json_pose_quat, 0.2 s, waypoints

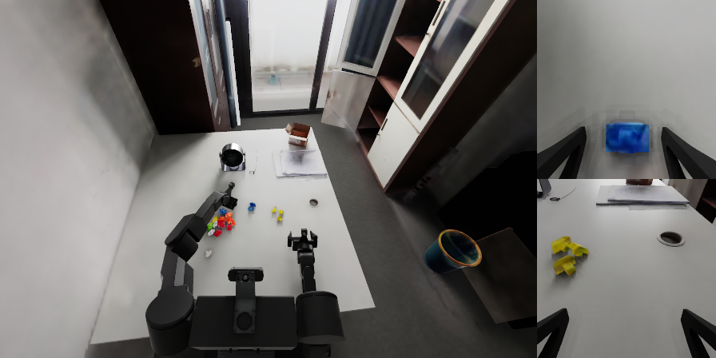R 437 -235 61, 93 0 -36, 1 -100 2, 99. L 655 153 19, 40 -22 -89, -46 -89 1, 67. Camera -98 -53 1158, 63 -1 -77, -1 -100 1
{"right": {"position": [0.437, -0.235, 0.061], "rotation": [0.007, 0.825, 0.010, 0.565], "gripper": 0.099}, "left": {"position": [0.655, 0.153, 0.019], "rotation": [0.059, 0.944, -0.230, 0.227], "gripper": 0.067}}

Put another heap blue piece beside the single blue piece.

{"left": {"position": [0.655, 0.150, 0.017], "rotation": [0.056, 0.944, -0.236, 0.224], "gripper": 0.068}}
